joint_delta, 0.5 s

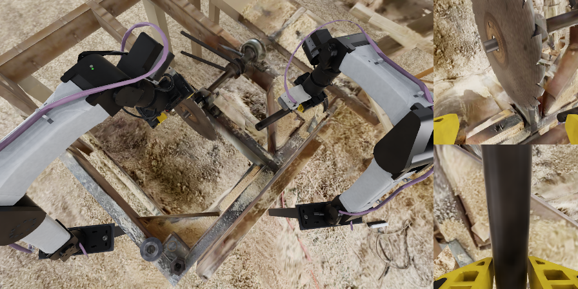R joints 10 113 95 -74 -5 -107, 359 -323 102, -5 8 -100, 89 45 -1, 26. L joints -44 112 112 -64 4 -75, 327 66 206, 26 -35 -90, 44 -79 43, 84. Camera 55 6 722, 29 -8 -96, -10 -99 5

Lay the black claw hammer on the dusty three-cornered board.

R479549460587498473474 L465408375437511644501
